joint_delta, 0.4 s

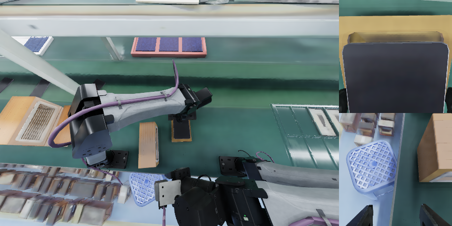R joints 102 76 42 -15 3 3, -63 17 136, -9 65 -75, 99 13 0, 40. L joints -61 124 97 -59 -8 -64, 232 -35 68, 15 0 -99, 6 -100 1, 84. Camera 57 9 568, 35 4 -94, 5 -100 -2

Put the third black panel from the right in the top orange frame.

R500500500500500500501 L505515491523502507459
